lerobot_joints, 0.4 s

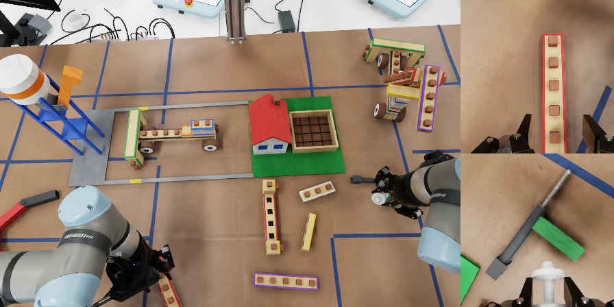R joints 64 -93 142 -147 -80 31, 405 -373 58, 17 10 -98, -82 -53 -20, 31. L joints -89 -77 -143 -72 80 155, 204 194 63, -37 -20 -91, -47 88 -1, 52. Camera 192 -19 828, 41 5 -91, 0 -100 -5
{"right_j1.pos": 63.8, "right_j2.pos": -92.8, "right_j3.pos": 142.3, "right_j4.pos": -147.2, "right_j5.pos": -80.2, "right_j6.pos": 31.4, "right_grip.pos": 36, "left_j1.pos": -88.6, "left_j2.pos": -77.1, "left_j3.pos": -143.1, "left_j4.pos": -71.6, "left_j5.pos": 79.6, "left_j6.pos": 155.4, "left_grip.pos": 59}

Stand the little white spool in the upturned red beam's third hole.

{"right_j1.pos": 66.2, "right_j2.pos": -93.0, "right_j3.pos": 140.4, "right_j4.pos": -140.7, "right_j5.pos": -76.8, "right_j6.pos": 37.4, "right_grip.pos": 0, "left_j1.pos": -88.6, "left_j2.pos": -77.1, "left_j3.pos": -143.1, "left_j4.pos": -71.6, "left_j5.pos": 79.6, "left_j6.pos": 155.4, "left_grip.pos": 59}
